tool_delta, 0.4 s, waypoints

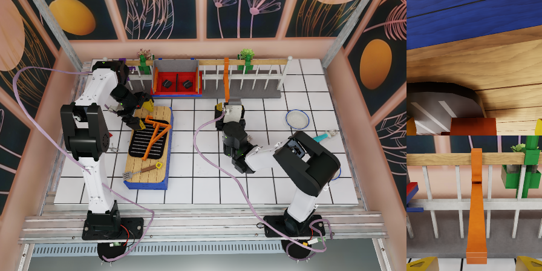R 89 784 553, -1 7 100, 100 0 1, 48. L -216 843 541, 47 87 -14, 27 0 96, 70. Camera 945, 0 88 48, 100 0 0

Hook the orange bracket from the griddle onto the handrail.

R500500500500500500501 L500500500500500500460
